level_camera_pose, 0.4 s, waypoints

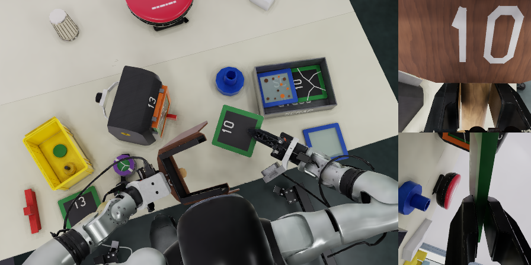R 129 809 198, -85 18 49, -32 -92 -23, 7. L -75 829 92, 62 63 47, 44 22 -87, 22. Camera 955, 0 97 24, 100 0 0
R532702300415518549468408477007 L481707273562563547544522413022

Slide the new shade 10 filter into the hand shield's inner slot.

R518688303410534527458415469000 L461709266546561565561531428000
